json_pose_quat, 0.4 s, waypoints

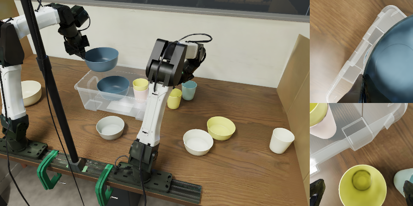R 461 -259 133, 30 47 -83, 85 -53 1, 93. L 413 167 236, 37 2 -93, 54 -82 20, 3. Camera -438 -412 728, 76 21 -62, 27 -96 1
{"right": {"position": [0.461, -0.259, 0.133], "rotation": [0.137, -0.837, -0.463, -0.256], "gripper": 0.093}, "left": {"position": [0.413, 0.167, 0.236], "rotation": [0.048, 0.937, 0.295, 0.180], "gripper": 0.003}}

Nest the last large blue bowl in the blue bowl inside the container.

{"right": {"position": [0.456, -0.262, 0.127], "rotation": [0.149, -0.836, -0.461, -0.258]}, "left": {"position": [0.405, 0.120, 0.174], "rotation": [0.028, 0.926, 0.327, 0.184], "gripper": 0.000}}
